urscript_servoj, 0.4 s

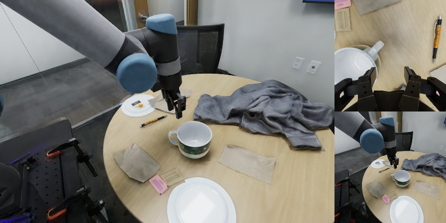R joints -194 -66 115 -143 -92 168, 560 -8 136, 5 -6 -100, 3 100 -5, 50. Camera 316 -423 524, 35 69 -63, 86 -51 -8
servoj([-3.3783, -1.1481, 2.0073, -2.4959, -1.6141, 2.9305])
rq_move(105)

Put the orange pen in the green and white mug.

servoj([-3.2260, -1.1403, 2.3310, -3.0802, -1.5502, 3.0628])
rq_move(104)
